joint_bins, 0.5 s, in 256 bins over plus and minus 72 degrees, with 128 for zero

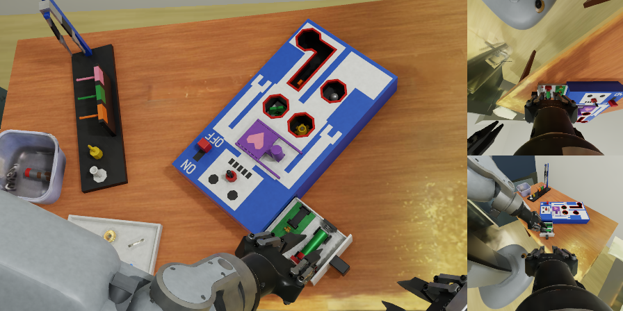R joints 6 -6 -87 131 51 -21 -8, 279 -223 113, 36 46 -81, 78 -63 -1, 25. L joints -1 -75 93 -108 75 2 59, 353 -119 19, 46 -37 -81, 62 78 0, 27. Camera 152 -199 850, 36 21 -91, 8 -98 -19

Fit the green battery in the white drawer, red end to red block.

128 128 128 128 128 128 128 66 122 131 125 121 122 123 129 70
